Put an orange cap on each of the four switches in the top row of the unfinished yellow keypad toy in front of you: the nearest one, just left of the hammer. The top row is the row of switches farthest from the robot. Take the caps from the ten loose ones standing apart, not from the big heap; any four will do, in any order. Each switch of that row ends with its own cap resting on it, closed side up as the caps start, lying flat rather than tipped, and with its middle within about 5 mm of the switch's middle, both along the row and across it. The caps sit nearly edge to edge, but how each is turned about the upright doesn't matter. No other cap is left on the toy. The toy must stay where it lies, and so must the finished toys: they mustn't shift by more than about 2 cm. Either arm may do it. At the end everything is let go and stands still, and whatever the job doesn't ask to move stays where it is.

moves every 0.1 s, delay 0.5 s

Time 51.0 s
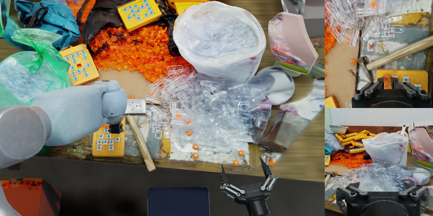C567 R550767325482527595598499519104e572745163 L466795359500598519500519402016e431652298

L499500500500500500514
L499500500500500500512
L500498500500500500509
L500497500
L500493500
L499490500
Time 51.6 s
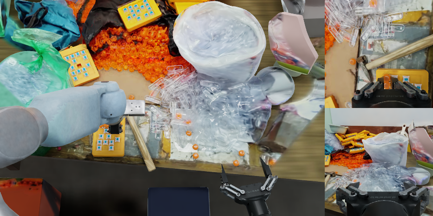C567 R550767325482527595598499519104e572745163 L466796359500598519500519402018e429654298

L494481500
L489474499
L476466499500500500526e477476484
L466464496500500500526e471474479
L468469497501499499540
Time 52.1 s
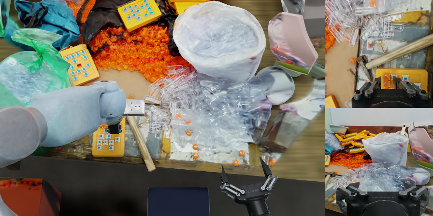C567 R550767325482527595598499519104e572745163 L466795358500598519500519402028e428652297

L476476496500500500531
L485485497500500500540
L491488500500500500532
L496494499500500500521
L498497500501500500508
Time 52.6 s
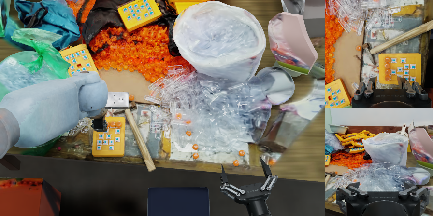C567 R550767325482527595598499519104e572745163 L455781357500598519501519402053e420644291

L499499500
Le504496500
Le505496500
L500498501
hold
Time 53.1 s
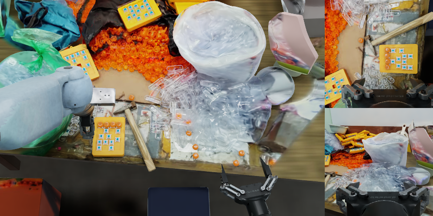C567 R550767325482527595598499519104e572745163 L450775356500598518501518402103e416639287

hold
hold
hold
hold
hold
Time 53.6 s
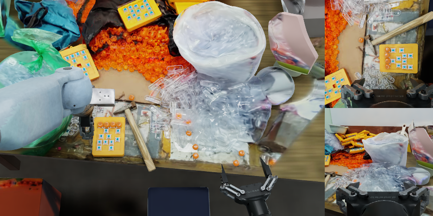C567 R550767325482527595598499519104e572745163 L450775356500598519501519402103e416638287

hold
hold
hold
hold
hold
hold
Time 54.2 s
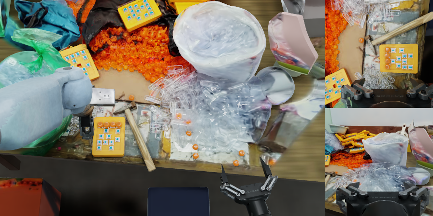C567 R550767325482527595598499519104e572745163 L450775356500598519501519402103e417638287

hold
hold
hold
hold
hold
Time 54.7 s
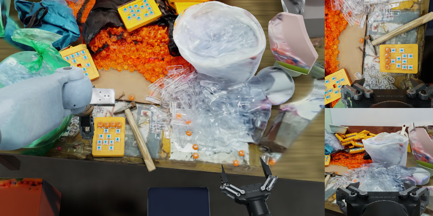C567 R550767325482527595598499519104e572745163 L450775356500598519501519402103e417638287

done
